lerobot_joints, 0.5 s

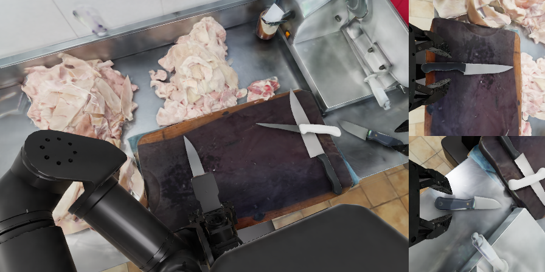R joints 76 -67 -49 -90 -24 7 53, 213 -610 34, 21 23 -95, 74 -68 0, 55. L joints -92 12 -140 -153 127 -61 85, 194 33 90, 32 -1 -95, -1 -100 1, 56. Camera 169 56 807, 31 -10 -95, -31 -95 0
{"right_j1.pos": 75.8, "right_j2.pos": -66.8, "right_j3.pos": -48.8, "right_j4.pos": -89.6, "right_j5.pos": -23.6, "right_j6.pos": 6.8, "right_j7.pos": 52.6, "right_grip.pos": 58, "left_j1.pos": -92.3, "left_j2.pos": 12.5, "left_j3.pos": -140.4, "left_j4.pos": -152.6, "left_j5.pos": 127.1, "left_j6.pos": -61.0, "left_j7.pos": 84.8, "left_grip.pos": 59}

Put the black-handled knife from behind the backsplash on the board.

{"right_j1.pos": 74.0, "right_j2.pos": -69.0, "right_j3.pos": -43.6, "right_j4.pos": -87.3, "right_j5.pos": -25.6, "right_j6.pos": 5.9, "right_j7.pos": 49.2, "right_grip.pos": 53, "left_j1.pos": -92.3, "left_j2.pos": 12.5, "left_j3.pos": -140.4, "left_j4.pos": -152.6, "left_j5.pos": 127.1, "left_j6.pos": -61.0, "left_j7.pos": 84.8, "left_grip.pos": 59}
